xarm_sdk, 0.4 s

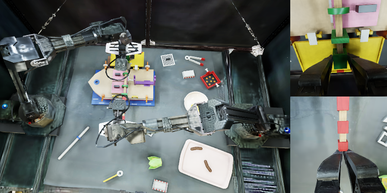R -58 84 81, 25 -1 -97, 4 -100 2, 0. L 274 93 112, 6 0 -100, -3 100 0, 24. Camera -208 -18 899, 35 2 -94, 6 -100 0
right.set_servo_cartesian([-57.5, 83.8, 80.5, 178.8, -14.7, 2.5])
right.set_gripper_position(0)
left.set_servo_cartesian([273.8, 92.8, 111.8, -179.9, 3.4, -178.5])
left.set_gripper_position(324)

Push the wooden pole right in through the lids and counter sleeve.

right.set_servo_cartesian([-50.7, 84.1, 88.5, 179.5, -14.8, 2.0])
left.set_servo_cartesian([274.3, 93.2, 111.5, -180.0, 3.3, -178.4])
left.set_gripper_position(161)
